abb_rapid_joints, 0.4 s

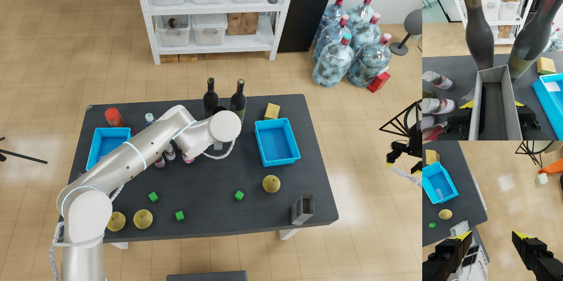R joints 68 19 -35 99 -52 -34 41, 428 -635 406, 0 0 -100, -34 -94 0, 69. L joints -25 -67 0 62 66 32 -52, 742 -79 180, 57 1 -82, -1 -100 -1, 40. Camera 95 -17 1204, 50 -2 -87, -4 -100 0
T_ROB_R: MoveAbsJ [68.4,19.4,-35.3,98.5,-51.7,-33.9,40.5], vmax, fine, tool0;
T_ROB_R: g_MoveTo 69.2;
T_ROB_L: MoveAbsJ [-25.4,-66.9,0.4,62.1,65.5,32.3,-51.9], vmax, fine, tool0;
T_ROB_L: g_MoveTo 39.7;

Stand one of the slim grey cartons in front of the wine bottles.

T_ROB_R: g_MoveTo 69.6;
T_ROB_L: MoveAbsJ [-22.3,-79.9,-0.9,43.7,64.7,31.8,-46.2], vmax, fine, tool0;
T_ROB_L: g_MoveTo 32.2;
